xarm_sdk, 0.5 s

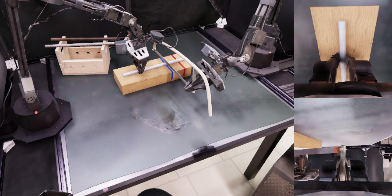R -111 -43 84, 8 91 -40, -99 10 3, 1. L 90 65 63, 0 -14 -99, 100 2 0, 13. Camera -619 305 596, 68 -26 -68, -36 -93 -1
right.set_servo_cartesian([-111.4, -43.2, 84.3, 175.1, 66.4, -100.3])
right.set_gripper_position(19)
left.set_servo_cartesian([90.0, 65.0, 62.9, 179.9, 8.0, 91.0])
left.set_gripper_position(206)

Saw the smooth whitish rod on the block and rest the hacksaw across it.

right.set_servo_cartesian([28.3, -32.5, 90.7, 171.6, 67.0, -105.2])
right.set_gripper_position(0)
left.set_servo_cartesian([92.7, 63.0, 61.8, 180.1, 8.4, 91.5])
left.set_gripper_position(0)
